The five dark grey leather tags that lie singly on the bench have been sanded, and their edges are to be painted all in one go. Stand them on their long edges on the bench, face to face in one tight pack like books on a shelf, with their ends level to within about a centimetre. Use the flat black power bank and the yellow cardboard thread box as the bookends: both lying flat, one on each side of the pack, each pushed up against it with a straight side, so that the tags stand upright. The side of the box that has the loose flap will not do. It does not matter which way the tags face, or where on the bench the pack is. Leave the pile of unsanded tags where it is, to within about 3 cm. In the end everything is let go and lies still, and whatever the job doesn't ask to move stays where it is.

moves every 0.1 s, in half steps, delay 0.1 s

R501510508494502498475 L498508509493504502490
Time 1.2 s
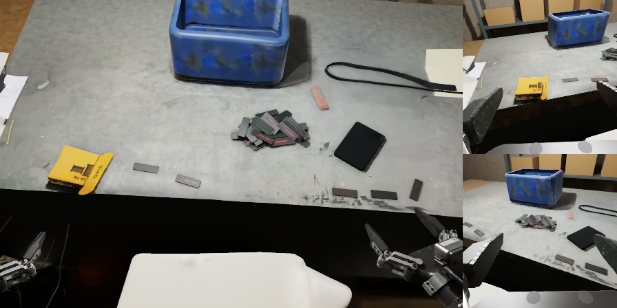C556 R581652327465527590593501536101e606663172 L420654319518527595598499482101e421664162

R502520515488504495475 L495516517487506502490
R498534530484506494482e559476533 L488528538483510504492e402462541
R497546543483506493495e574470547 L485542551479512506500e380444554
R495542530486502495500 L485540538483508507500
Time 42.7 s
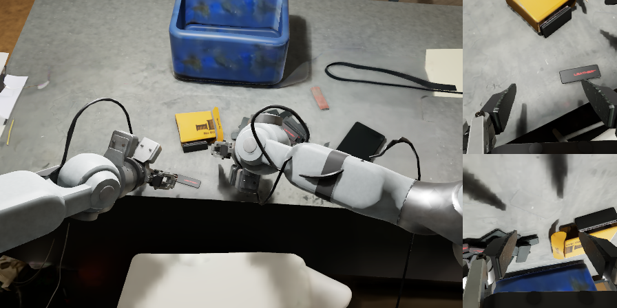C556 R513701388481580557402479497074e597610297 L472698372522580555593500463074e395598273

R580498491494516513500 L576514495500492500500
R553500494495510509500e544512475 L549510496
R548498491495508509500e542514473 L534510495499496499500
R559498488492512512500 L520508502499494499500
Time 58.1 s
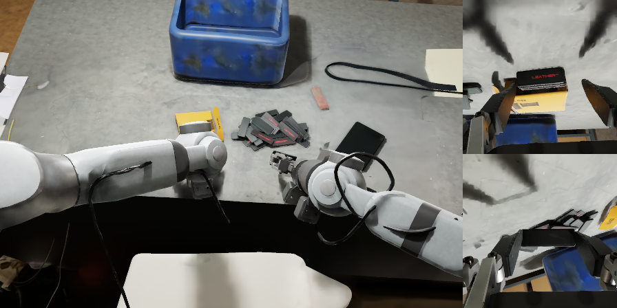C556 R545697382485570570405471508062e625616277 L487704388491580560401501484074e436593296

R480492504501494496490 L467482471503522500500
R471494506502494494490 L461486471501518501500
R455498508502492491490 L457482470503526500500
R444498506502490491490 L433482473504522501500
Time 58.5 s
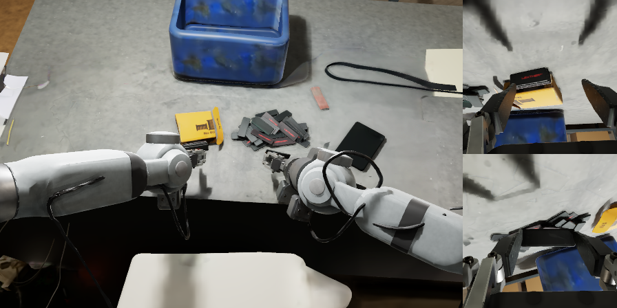C556 R539696383484569570403475503062e621616281 L480700383503578563400502503074e421588290

R447500509502492491490 L443486471503520500500
R440502511502492491490 L454488470503522500500e432490453
R425502509502490491490 L446486474503522500500e432492448
R456500507501496493490e465514522 L468492482501514499500
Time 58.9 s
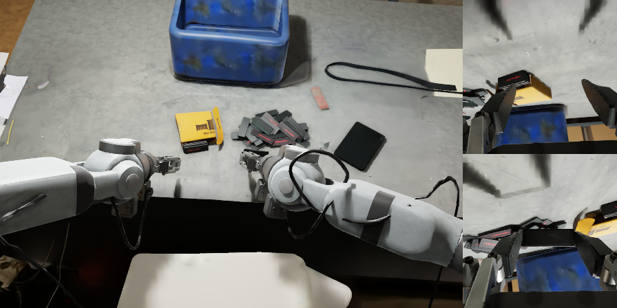C556 R526697384484569570402481496062e613617288 L469697378513576564402501519074e407584281

R458502508501496493490e464518519 L468490485503514500500
R445506510502494491490 L468488482504522498500
R428506509502490491490 L448490481503522500500
R435510510502490491490 L452490479503524500500
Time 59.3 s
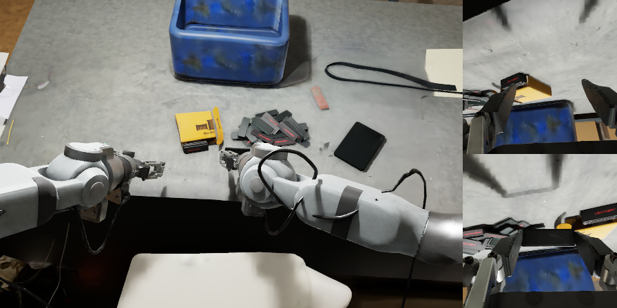C556 R515698385484569570401486491062e603620293 L462695374523574563405502532074e399583273

R440512514502490489490 L456488480504528498500
R451508510501492490490 L462492485504520498500
R450508512504492490490 L460492491504522498500
R447512515503490487490 L468490488505532497500
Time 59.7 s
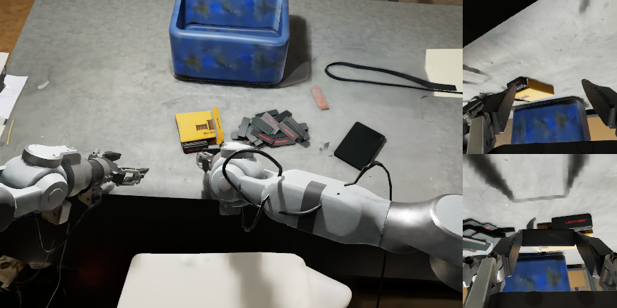C556 R502700387483569570402493484062e592621298 L456693370535572559413502549074e392582265

R461510505502492491490 L463494497503516500500e479508476
R471508509502494494490e469514505 L470496498503516500500e485512484
R471512512502496494490e466516505 L488492495504526496500
R466512502500496497490 L477494501504518498500
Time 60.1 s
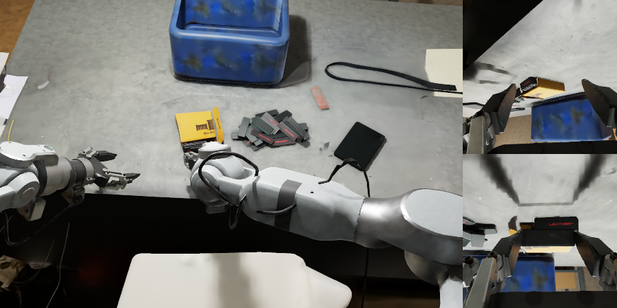C556 R494702389484569571402499478062e584622300 L452692368547570554424502564074e388583261

R484514510 L477500501503516500500
R501520517 L489500498501518499500
R502520513 L487502502501510499500
R502516510 L493502502
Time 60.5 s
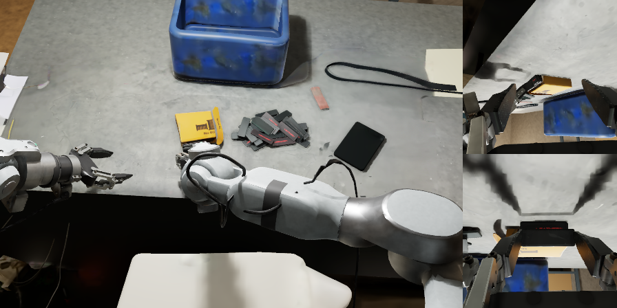C556 R490705391483569570403500477062e579624301 L449691368555568549432502573074e388584261

R499512510
R499512510
R499510510
R501508511
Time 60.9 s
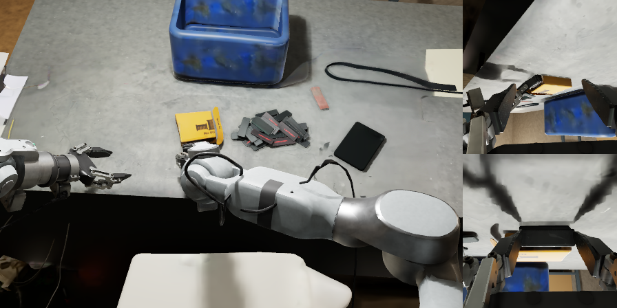C556 R490707393483569570403500477062e578625301 L449691368555568548433502574074e388584261

R499506510
R501502508e494512498
R500502503500500497514e497512497
R503504500499502499513
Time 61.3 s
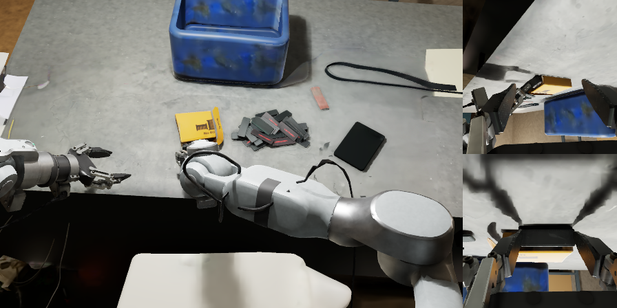C556 R490708394483569571403500477063e576626301 L449692368555568548433502574074e388584261

R501502499500500500510
hold
hold
hold
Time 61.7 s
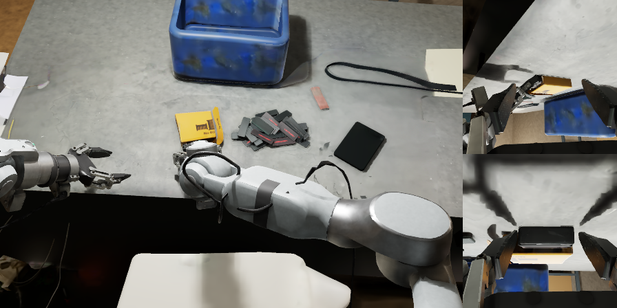C556 R490709394484569570403501477073e576627301 L449692368555568548433502574074e388584261

hold
R504492493
R505484486
R513474482498506509500
R520468483495510517500
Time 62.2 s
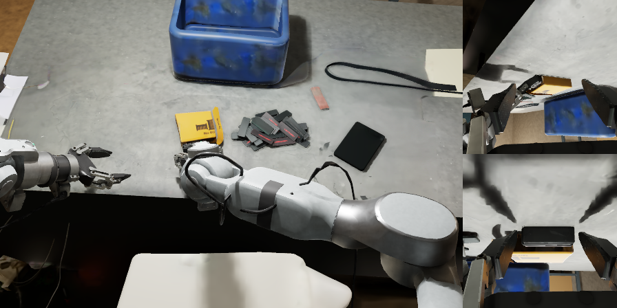C556 R491707392483569570403499478073e579626300 L449692368555568548433502574074e388584261

R546470490492514527526
R562476493488518532526
R545486497494512519520
R538488499495508514506
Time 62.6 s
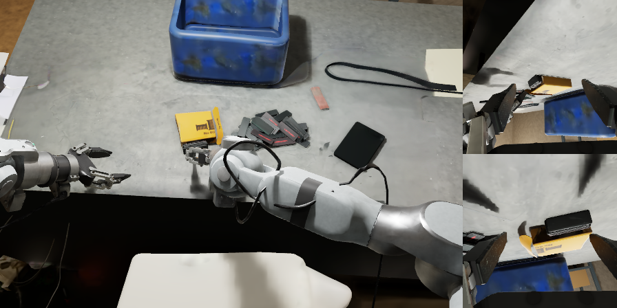C556 R501702391479570568402482489096e592626296 L449692368555568548433502574074e388584261

R546492496491508522500
R574490510491514522500e565512466
R571492507491516522500e557514465
R562492502489514525500
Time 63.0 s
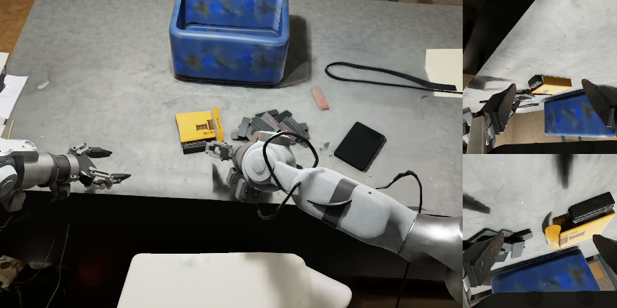C556 R511700391474571566405468498099e603627291 L449692368555568548433502574074e388584261

R564492506490514520500
R566492507488514519500
R565494505487516523500
R564496509491516519500
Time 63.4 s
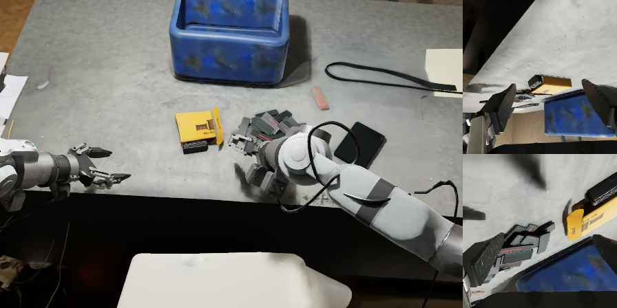C556 R523699391469572563412453510099e612628285 L449692368555568548433502574074e388584261

R564498509490516518500
R561496506486518522500
R559494509490516518500e523512475
R559496509490516518500e520514475
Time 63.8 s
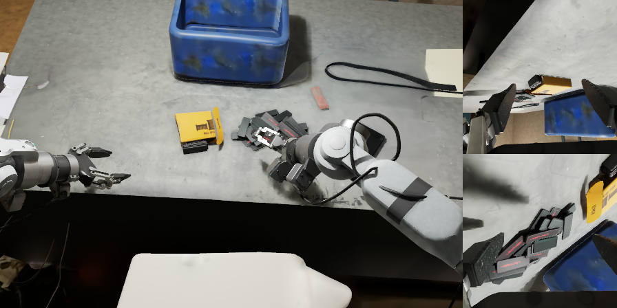C556 R536698393466572561422443524099e619628280 L449692368555568548433502574074e388584261

R561498503483520522500
R556498509488516513500
R553498510490516515500
R554500502484520524500
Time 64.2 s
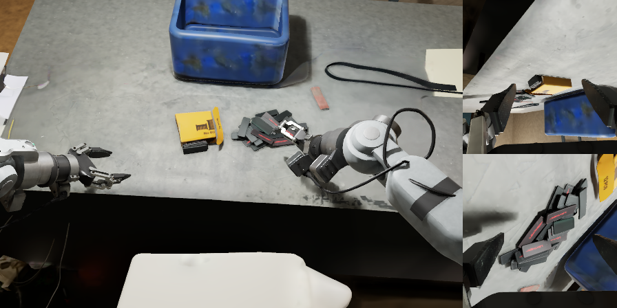C556 R545697393464573558433436538099e622630275 L449692368555568548433502574074e388584261

R580500509482528524500
R576500511481530521500
R564498509481530521500
R564500509481530521500
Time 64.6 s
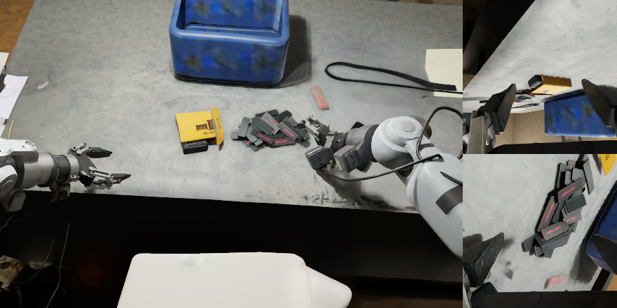C556 R557697394462574555453433557099e625630272 L449692368555568548433502574074e388584261

R563500507481530521500
R560502508483530519500e503514487
R556502507484532521500e503516487
R549502506484534521500
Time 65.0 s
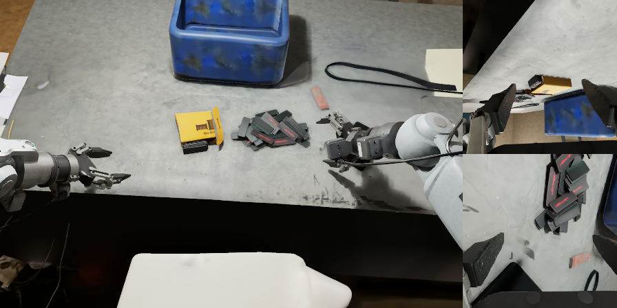C556 R568697395462575554477436573099e626631270 L449692368555568548433502574074e388584261

R547504504484532518500
R544502504484532518500
R543502503487534518500
R540502503487536518500
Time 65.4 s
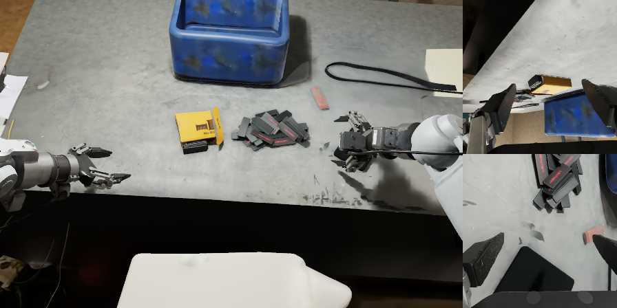C556 R577697396464576554504443582099e627633268 L449692368555568548433502574074e388584261

R536502502488534516500
R531502504488534516500
R530502502490536515500
R526502504491536516500
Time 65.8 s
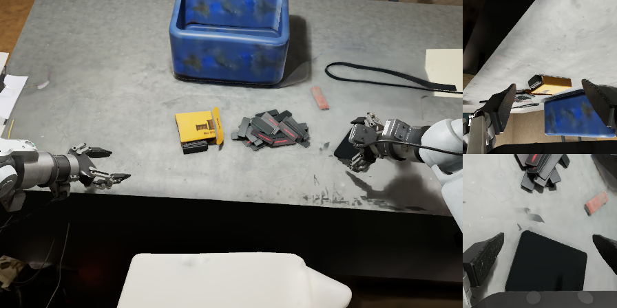C556 R584697397469577556532453582099e628634266 L449692368555568548433502574074e388584261

R521500503492534515500
R523502501492536515500
R518500500492536515500e496526486
R517502499494536513500
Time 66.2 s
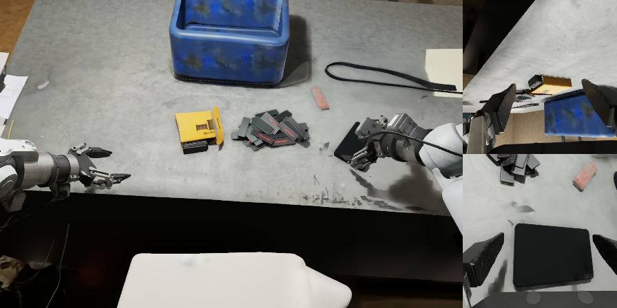C556 R590698398477578559558463573099e629637263 L449692368555568548433502574074e388584261

R509500502495536514500
R504502501495536514500
R506502502497538513500
R507502501496536510500
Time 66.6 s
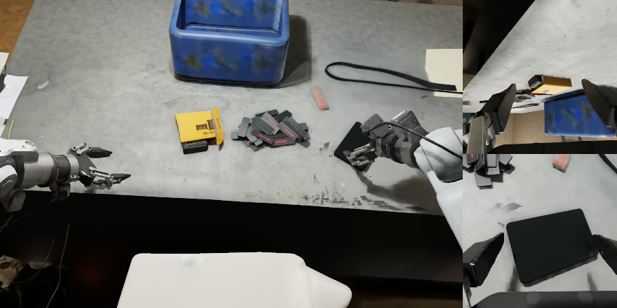C556 R592698399484578561579473555099e628639262 L449692368555568548433502574074e388584261

R522506496495540506500e529400518
R524508494495542506500e514432518
R511508496498536506500
R504502501499536507500
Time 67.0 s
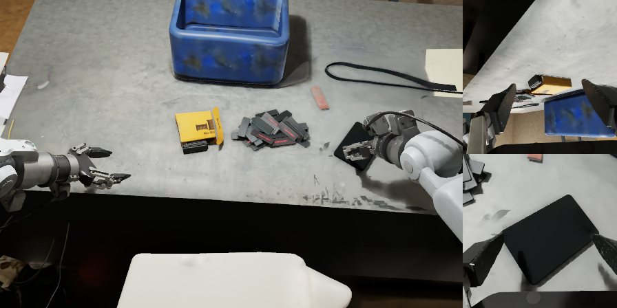C556 R596698399497578562593480530099e632625265 L449692368555568548433502574074e388584261

R499504499499536510500e488504516
R494502500499536510500
R499502501501538508500
R493502502501538508500
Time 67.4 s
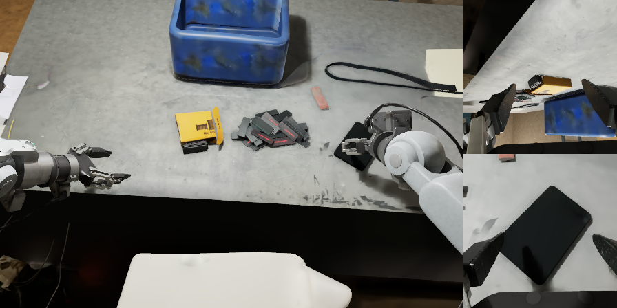C556 R598699399509579561599487502099e630626267 L449692368555568548433502574074e388584261

R494504500501536508500e480504525
R496502502502536510500e479498527
R504502501502538507500
R499504501502540507500
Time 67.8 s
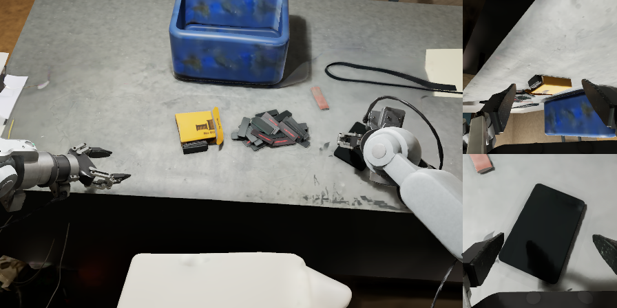C556 R599699399521579557597493475099e626629272 L449692368555568548433502574074e388584261

R496504502503540508500
R496504502503538508500
R499506501502532507500
R497506500502526507500
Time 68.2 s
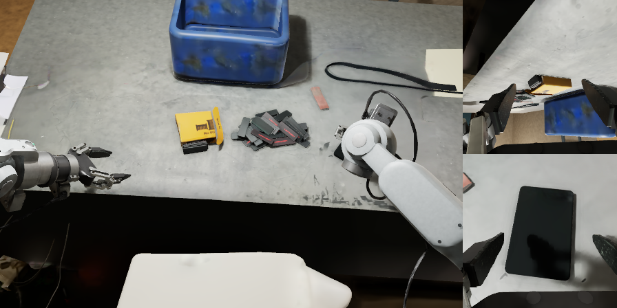C556 R599700399532580552586499449099e619633277 L449692368555568548433502574074e388584261

R500504500500514503500
hold
hold
hold
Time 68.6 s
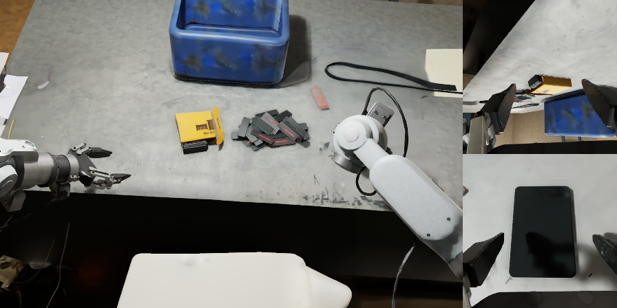C556 R599701399534580549581500442099e616634279 L449692368555568548433502574074e388584261

hold
R496514504
R493530505
R495538503
R497538500
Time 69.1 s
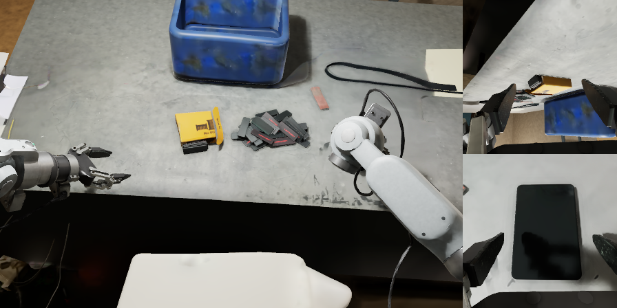C556 R598703400534580549581501442099e615635280 L449692368555568548433502574074e388584261

R500528500
R500526497
R500522497
R499520499
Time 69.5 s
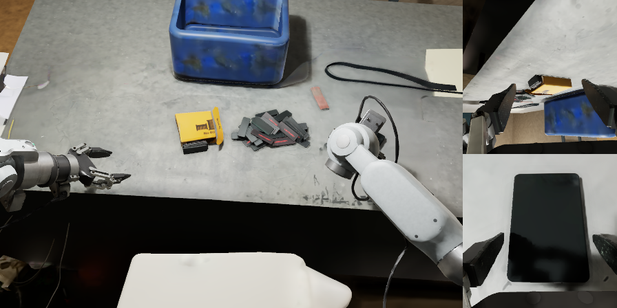C556 R598708400534580549581501442099e614637280 L449692368555568548433502574074e388584261

R499512499500500500476
R500506500500500500476
R500504500500500500482
R500502500500500500487
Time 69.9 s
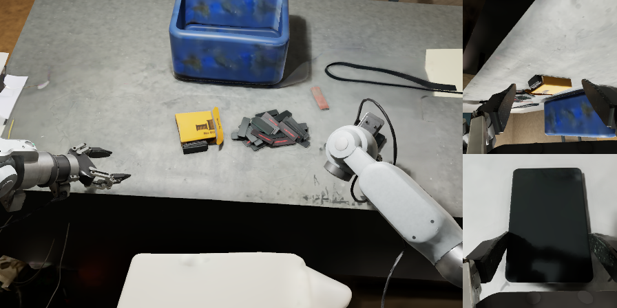C556 R598710400534580549581501442089e613637280 L449692368555568548433502574074e388584261

R500502500500500500487
R500502500500500500487
R500496500
R500490500
R500478500
R500464500
R503468503
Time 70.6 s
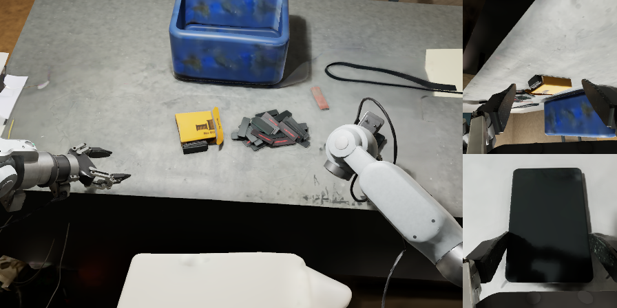C556 R597709399534581548581500442089e613637280 L449692368555568548433502574074e388584261

R502480504
R501492501
R501492501
R503492503
R503494503
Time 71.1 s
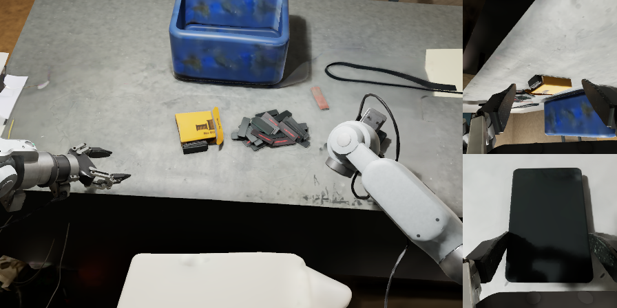C556 R597706399534580549581500442089e614636280 L449692368555568548433502574074e388584261

R501496501
hold
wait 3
R496496489500496500490
R492492479500490500490
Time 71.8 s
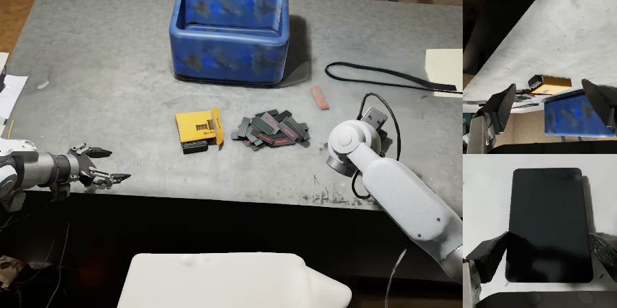C556 R598705399534580549582501442089e615636279 L449692368555568548433502574074e388584261

R479494455500484500490
R466498438500480500490
R467502450499484501490
R462504450499486501490
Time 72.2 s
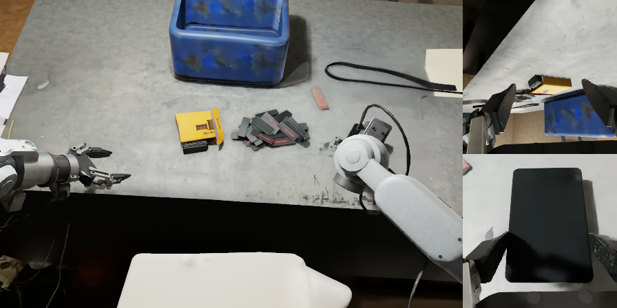C556 R595703391530580552587501450089e622635273 L449692368555568548433502574074e388584261

R456502445500486500490
R451502435499486499490
R462504456499490499490
R458504460499488501490
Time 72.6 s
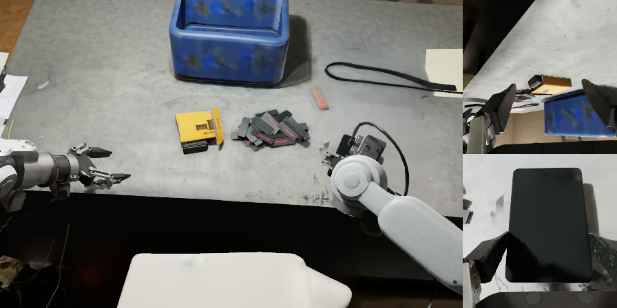C556 R587702381525580555591500457089e627634268 L449692368555568548433502574074e388584261

R449504455499486501490
R439504448500484500490
R457504464500490500490
R456506469499490499490
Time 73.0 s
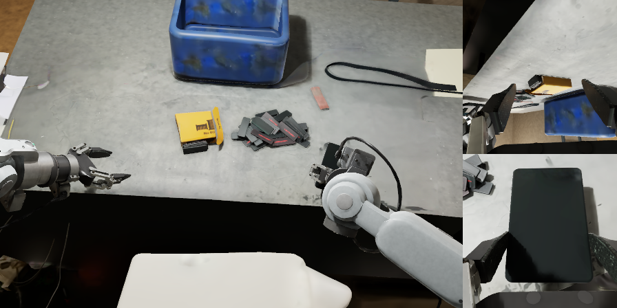C556 R577702374520580557594501465089e628634265 L449692368555568548433502574074e388584261

R446504468499488499490
R425506461499484501490
R421506465499484501490
R423508472500484500490
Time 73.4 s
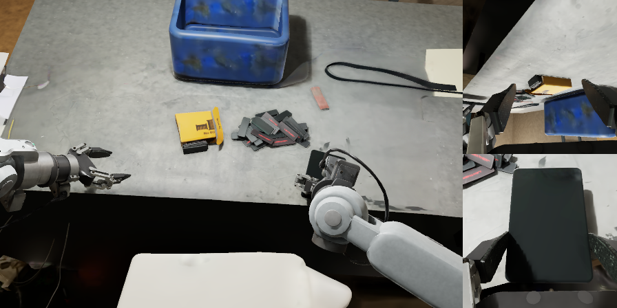C556 R567702368516580558596501473089e628636266 L449692368555568548433502574074e388584261

R421508475500484500490e478524513
R422508476497484500490
R420506482497484500490
R423504488500484500490
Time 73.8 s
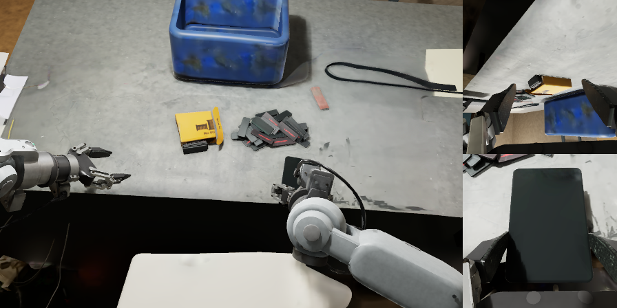C556 R552703364510580559599500483089e623639269 L449692368555568548433502574074e388584261

R421506489500484500490
R420508491499484501490
R423506493500484500490
R426508499500486500490
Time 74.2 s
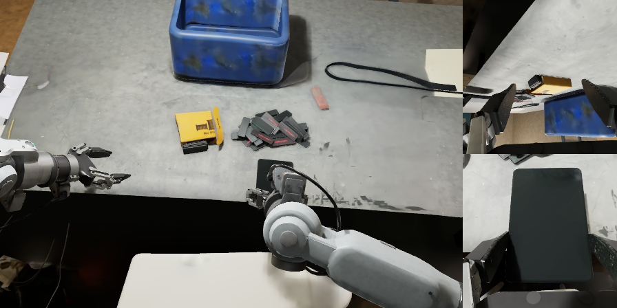C556 R537703362503580560600501494089e617642273 L449692368555568548433502574074e388584261

R422510501499484499490
R426508502499484499490
R428508503500484500490
R427508504500484500490
